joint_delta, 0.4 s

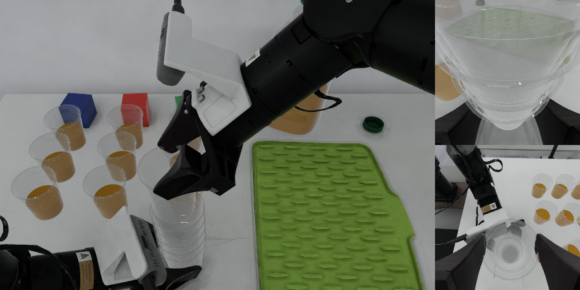R joints 36 104 -94 43 64 -71, 281 68 226, -4 69 -72, 100 5 -1, 58. L joints -16 110 -25 53 -59 -12, 280 70 30, 40 -80 -44, -89 -45 0, 52. Camera 27 19 511, 70 0 -71, 0 -100 0

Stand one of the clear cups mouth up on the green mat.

R499487468483522531497 L500500500500500500497
